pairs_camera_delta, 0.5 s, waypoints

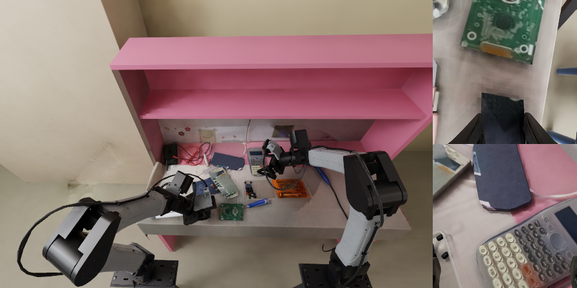R 205 82 889, -68 20 70, 42 -68 60, 98. L -47 269 791, 57 46 68, 20 72 -66, 32. Camera 801, -2 -66 -75

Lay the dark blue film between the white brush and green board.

R: position x=-82 y=-20 z=+32 rotation rx=-0.2 ry=-4.9 rz=-6.5 | L: position x=+9 y=+3 z=+15 rotation rx=+1.7 ry=+2.2 rz=-1.9 grip=-3
